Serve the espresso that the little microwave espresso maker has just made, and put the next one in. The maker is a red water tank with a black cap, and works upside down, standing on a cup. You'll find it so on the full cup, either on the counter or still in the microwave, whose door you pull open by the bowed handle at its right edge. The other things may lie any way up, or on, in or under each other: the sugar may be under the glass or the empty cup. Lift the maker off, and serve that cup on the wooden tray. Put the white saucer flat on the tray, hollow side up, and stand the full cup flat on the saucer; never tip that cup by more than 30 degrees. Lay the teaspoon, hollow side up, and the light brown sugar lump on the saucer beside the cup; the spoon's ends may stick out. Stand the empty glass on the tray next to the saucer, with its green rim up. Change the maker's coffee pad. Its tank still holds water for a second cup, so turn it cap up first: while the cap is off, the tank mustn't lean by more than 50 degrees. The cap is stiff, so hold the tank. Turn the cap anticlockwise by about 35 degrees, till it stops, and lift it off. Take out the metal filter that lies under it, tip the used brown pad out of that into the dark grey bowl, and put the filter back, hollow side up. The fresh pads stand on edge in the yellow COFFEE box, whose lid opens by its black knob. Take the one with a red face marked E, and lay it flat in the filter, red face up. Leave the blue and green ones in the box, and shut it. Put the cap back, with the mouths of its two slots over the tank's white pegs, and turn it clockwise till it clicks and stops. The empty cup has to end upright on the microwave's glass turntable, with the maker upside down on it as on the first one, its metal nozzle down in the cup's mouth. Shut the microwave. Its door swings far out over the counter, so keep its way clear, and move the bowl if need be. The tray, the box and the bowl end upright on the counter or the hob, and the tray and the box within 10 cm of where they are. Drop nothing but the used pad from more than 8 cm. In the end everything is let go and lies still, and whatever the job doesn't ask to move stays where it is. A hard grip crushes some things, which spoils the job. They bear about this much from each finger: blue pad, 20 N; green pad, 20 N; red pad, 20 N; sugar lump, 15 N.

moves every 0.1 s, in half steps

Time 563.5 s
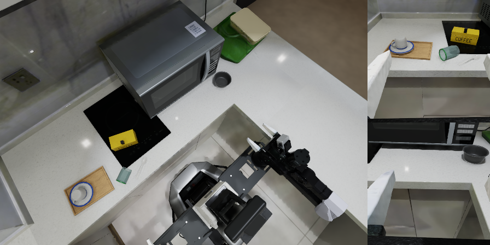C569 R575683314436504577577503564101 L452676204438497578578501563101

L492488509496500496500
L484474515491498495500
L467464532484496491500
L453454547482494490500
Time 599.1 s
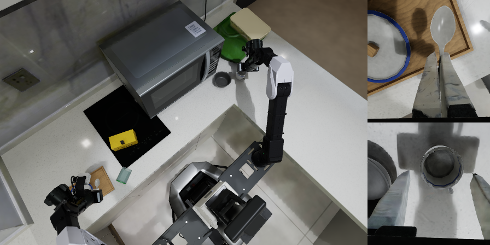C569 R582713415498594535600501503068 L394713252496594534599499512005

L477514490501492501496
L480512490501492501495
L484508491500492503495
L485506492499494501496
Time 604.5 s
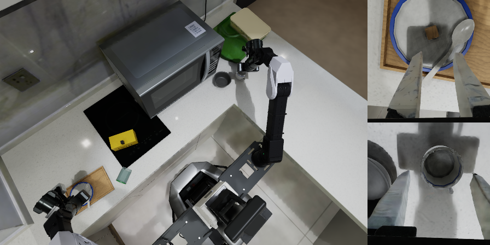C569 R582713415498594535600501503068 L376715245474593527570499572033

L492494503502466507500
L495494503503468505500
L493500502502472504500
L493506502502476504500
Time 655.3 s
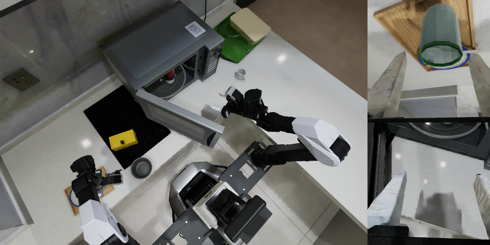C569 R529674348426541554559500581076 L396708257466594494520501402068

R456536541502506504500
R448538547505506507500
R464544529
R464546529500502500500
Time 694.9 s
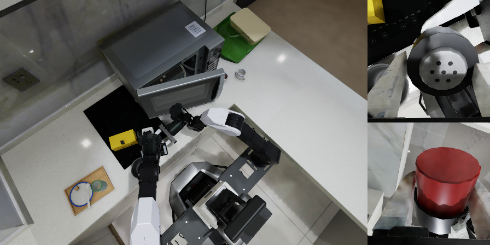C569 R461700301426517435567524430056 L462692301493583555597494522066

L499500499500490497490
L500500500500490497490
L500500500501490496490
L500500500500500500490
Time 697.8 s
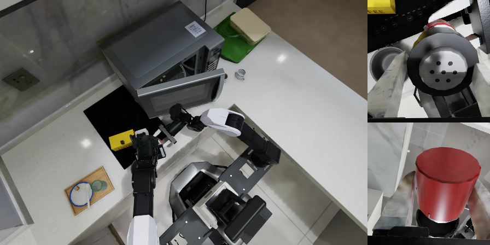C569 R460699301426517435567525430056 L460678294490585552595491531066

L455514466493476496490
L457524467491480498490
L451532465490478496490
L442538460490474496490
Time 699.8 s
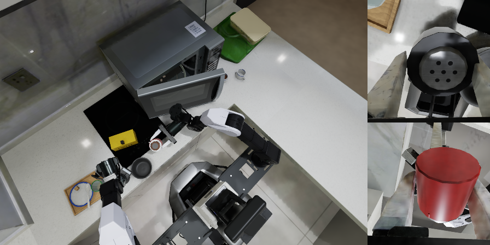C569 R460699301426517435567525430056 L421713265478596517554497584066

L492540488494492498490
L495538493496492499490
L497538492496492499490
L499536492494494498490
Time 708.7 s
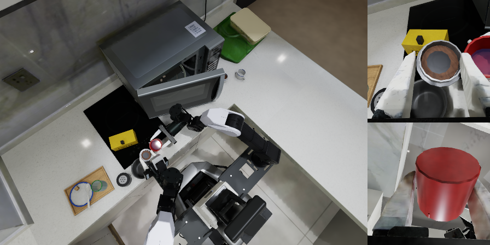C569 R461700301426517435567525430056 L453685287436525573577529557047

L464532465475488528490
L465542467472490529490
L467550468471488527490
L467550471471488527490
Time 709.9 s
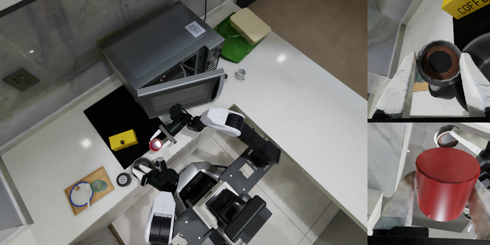C569 R461699301426517435567525430056 L440704277415518550539585535047

L503506500470506519490
L501504499467506519490
L503506497467506519490
L503504497467506519490
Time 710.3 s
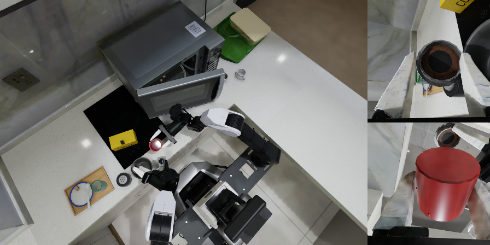C569 R461699301426517435567525430056 L440705277415518550527595512047

L504506498466508521490
L503506500466508521490
L501506499466506521490
L503506497466506521490
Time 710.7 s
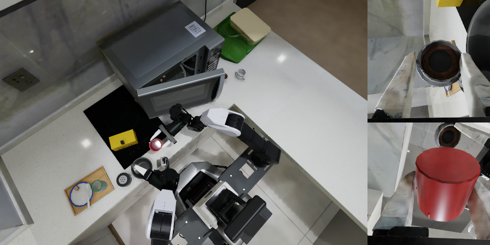C569 R461699301426517435567525430056 L440706277415518550512598486047

L503504497467506519490
L503506497467508519490
L503506497466508521490
L501506496466506521490
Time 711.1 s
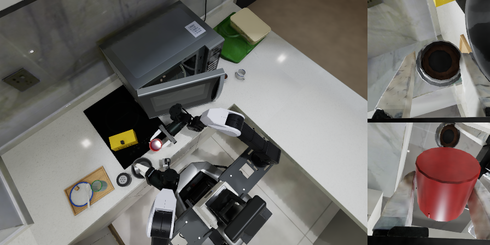C569 R461699301426517435567525430056 L440706277415518550497592462047

L503506497464506519490
L501504496466506521490
L503504497466508521490
L503504497467508519490
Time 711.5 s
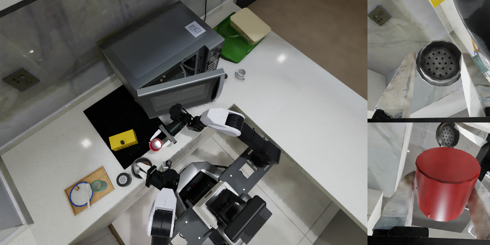C569 R461699301426517435567525430056 L440707276415518550481578441047

L501506496466506518490
L501504496481504510490
L501502499495502503490
hold
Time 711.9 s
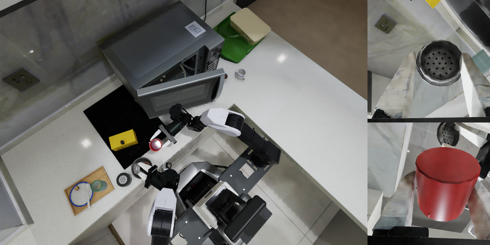C569 R461699301426517435567525430056 L440707276415518550475570433047

hold
L503502497
hold
hold
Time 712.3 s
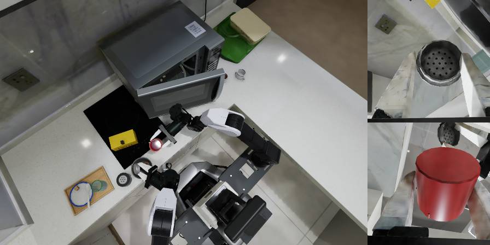C569 R461699301426517435567525430056 L440707276415518550475570433047

hold
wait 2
L501498501505500497490
L504496501511500491490
L510490504520500483490
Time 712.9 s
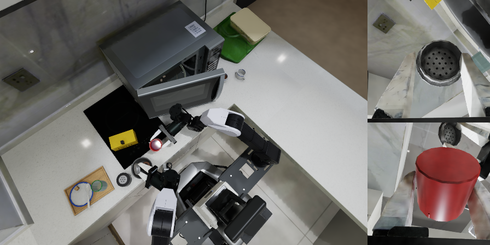C569 R461699301426517435567525430056 L441708276416519550479574436047

L515486508527500478490
L516480509531500477490
L518480510530500475490
L518480510530500475490
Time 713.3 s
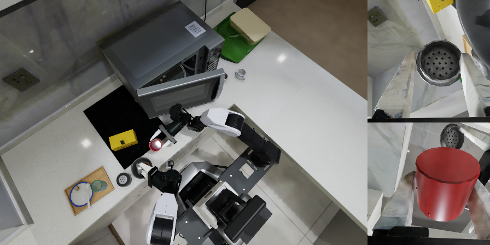C569 R461699301426517435567525430056 L444706277419523554493588452047

L518478510531500474490
L518478510531500474490
L518478510530500475490
L519478509530498475490
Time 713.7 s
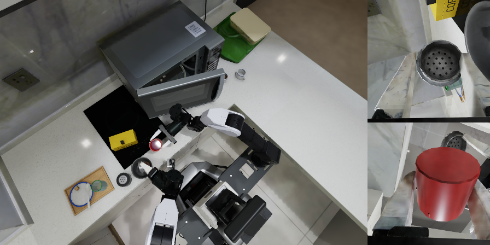C569 R461699301426517435567525430056 L447703278423526558511595472047

L519478509528498474490
L518478510529500473490
L518476510529500473490
L517478507529498473490
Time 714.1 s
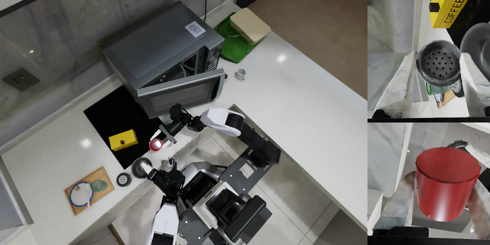C569 R461699301426517435567525430056 L450700279427528562530595492047

L519476509529498473490
L519476509528498474490
L517476507528498474490
L517478507529498473490
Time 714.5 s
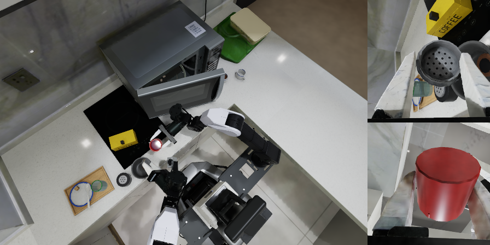C569 R461699301426517435567525430056 L454696280431529566548587511047

L516478506529498473490
L517478505527498473490
L517478505527498473490
L517476505528498471490
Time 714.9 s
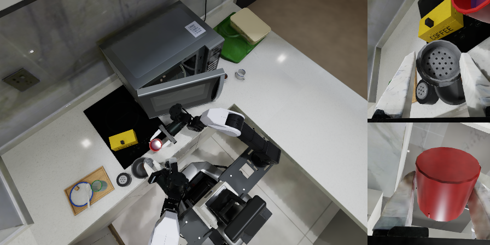C569 R461699301426517435567525430056 L457693281436530570563572528047

L517476505528498471490
L519476503527498473490
L519478503525498472490
L519480506526500470490
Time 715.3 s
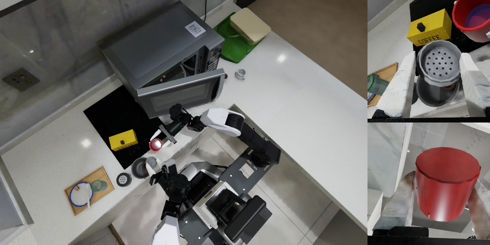C569 R461699301426517435567525430056 L460690282440529575576551541047

L519478506528498471490
L519480509526498470490
L520482510525500472490
L521484513525498472490
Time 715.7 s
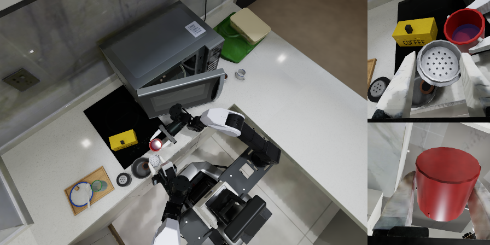C569 R461699301426517435567525430056 L464687283445528578583526549047

L521484516526498470490
L519486517524500470490
L516488515520500475490
L513490512516500482490
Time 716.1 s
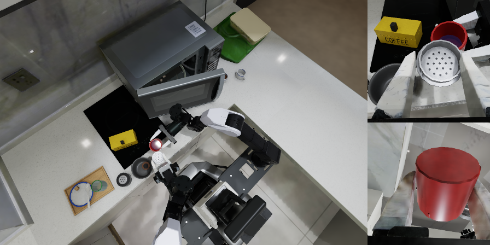C569 R461699301426517435567525430056 L467685285449526582585503553047

L513492512515500484490
L513494512514500481490
L513492512514500481490
L510492509512500487490
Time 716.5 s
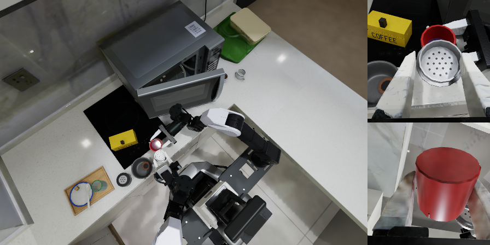C569 R461699301426517435567525430056 L469684287451524584584487553047

L506496505507500493490
L503498503
L502498504
L502498504
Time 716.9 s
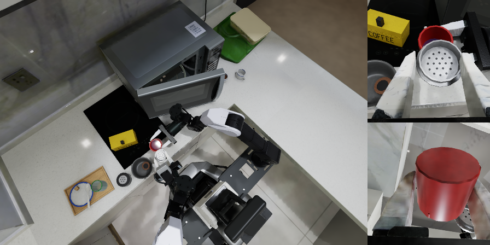C569 R461699301426517435567525430056 L469684287452524584584485552047

L503498503
L501498501
hold
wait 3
L495500506496500499490
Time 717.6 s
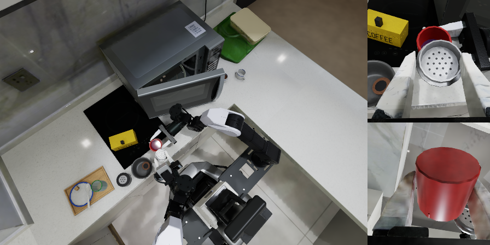C569 R461699301426517435567525430056 L470684288452524584584484552047

L489500512493502496490
L477498523488502492490
L469496529485500490490
L463494536482500487490
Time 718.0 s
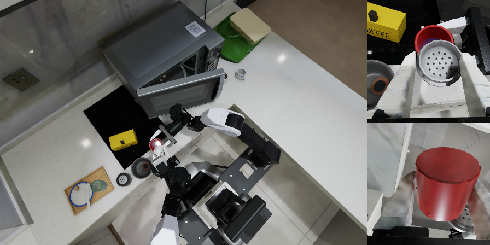C569 R461699301426517435567525430056 L467686293457536582585485551047

L463494536482502487490
L470494525488500492490
L484506515
L494522510
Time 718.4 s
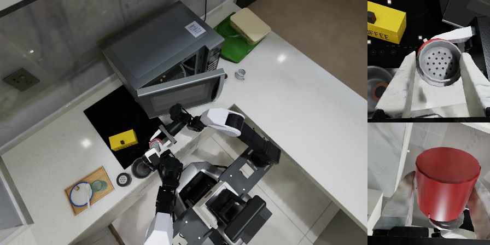C569 R461699301426517435567525430056 L463686297459544580584484552047

L496528507
L498522506
L495514506500498500490
L492508506
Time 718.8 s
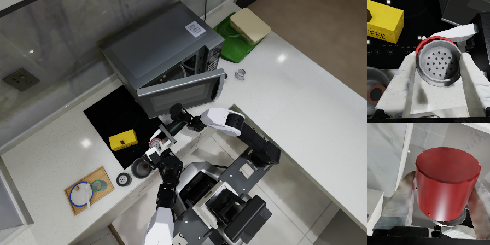C569 R461700301426517435567525430056 L463688299459543580584483552047

L491508508507498507490
L489506509515496510490
L494514500519494514490
L498516496524494518490
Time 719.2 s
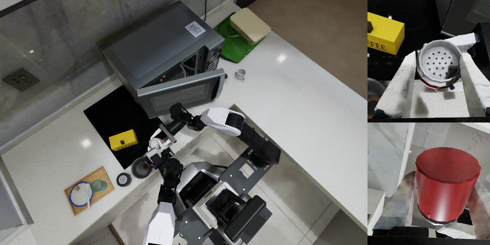C569 R460699302425517436566524429056 L461688301454529584584483552047

R501500496 L501516493515496513490
R501500496 L502516491506498505490
L501508493
L500506494
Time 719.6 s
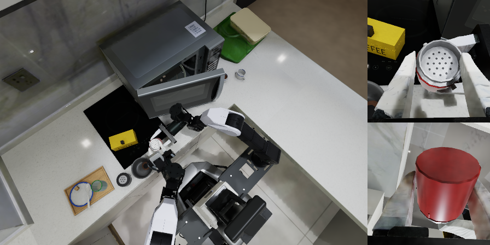C569 R461700301426517435567524430056 L462689300452522585584483552047

L500506497
L500506497
L500506497
L500506497
L500506497
L499504499
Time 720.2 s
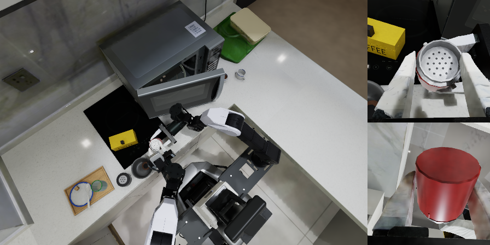C569 R461700301426517435567524430056 L462689300452522585584483552047

L499504499
L499504499
hold
L499502499497500500521
L499502499497500500521
L500500500500500500518
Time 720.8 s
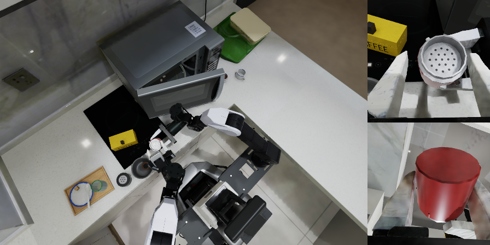C569 R461699301426517435567524430056 L462690299452523584584485552066

L500494503
L501496501
hold
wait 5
L512484481
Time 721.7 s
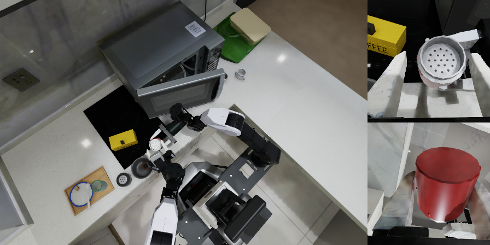C569 R461699301426517435567524430056 L462690299452523584584485552068

L522472460
L496462454500500506489
L462466458499498510489
L438472459498496511494
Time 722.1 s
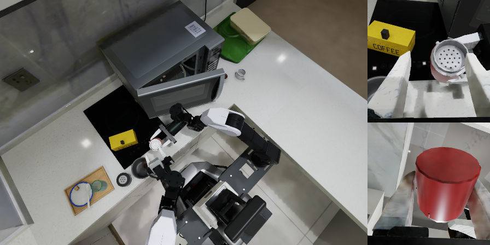C569 R461699301426517435567524430056 L460684291450521584585490552058

L429488477498496509490
L425502495499496504491
L419514504496496504495
L442514502496496504500
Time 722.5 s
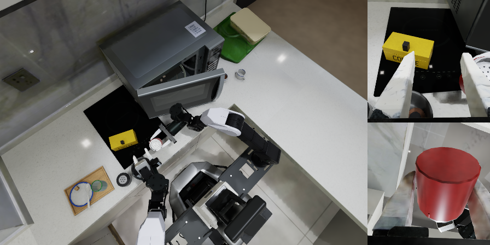C569 R461699301426517435567524430056 L446683290448520583584494554049

L450522509496500502485
L450534520494506500485
L435546522492504501492
L451534516
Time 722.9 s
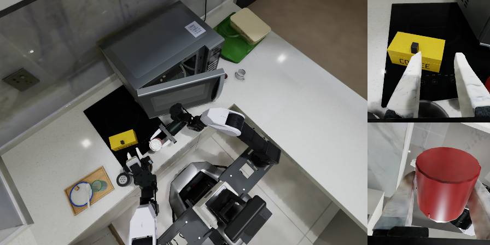C569 R461699301426517435567524430056 L437690293451524584586497551035

L453534514494504500500
L450540517494512500500
L440546516493510499500
L451540510493506499500
